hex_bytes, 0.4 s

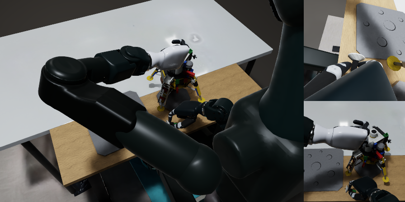R 77 842 557, -66 73 -18, -45 -20 87, 11, tips -32 66 213, -23 95 206, -28 67 143, -46 80 131, -69 89 130. L 89 583 686, 30 50 81, 95 -5 -32, 0, tips 11 85 215, 3 107 212, 16 73 153, 34 84 140, 58 94 142. Camera 901, 0 78 63, 100 0 0

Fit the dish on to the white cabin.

9418CA5F06ACAE46C6FFF800800800800800800800800800800800800800800800800800800800800800FFF800800800800800800800800800800800800800800800
